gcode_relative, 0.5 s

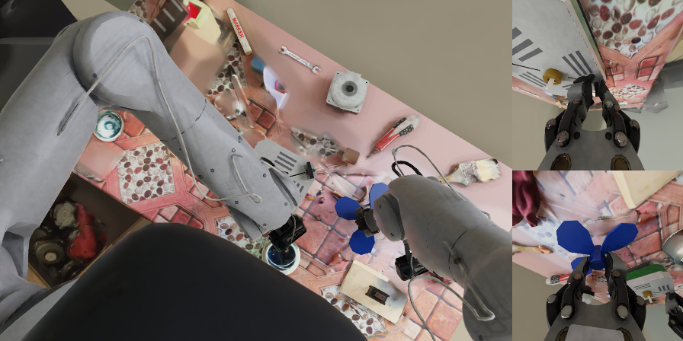R 374 -159 69, 0 0 -100, -82 57 0, 30. L 273 88 78, 6 21 -98, -95 32 1, 7. Camera 198 8 1078, 13 8 -99, 54 -84 0

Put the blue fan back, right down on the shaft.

T1 G91 G1 X0.0 Y0.0 Z0.0 A0.0 B0.0 C0.0 S0.0
T2 G91 G1 X-2.8 Y2.1 Z0.0 A-0.2 B0.1 C-18.6 S0.0
